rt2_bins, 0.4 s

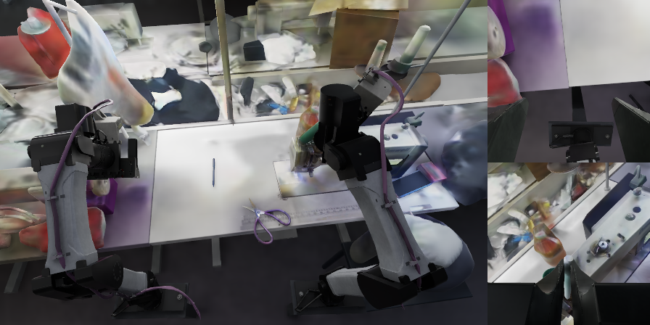R 368 -285 443, 79 -58 -19, -61 -76 -22, 6. L 280 326 306, 48 0 -88, 2 -100 1, 87. Camera -89 -13 901, 56 -1 -83, -2 -100 -1

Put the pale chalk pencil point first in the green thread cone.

0 140 111 133 142 110 113 255 128 128 128 128 128 128 0
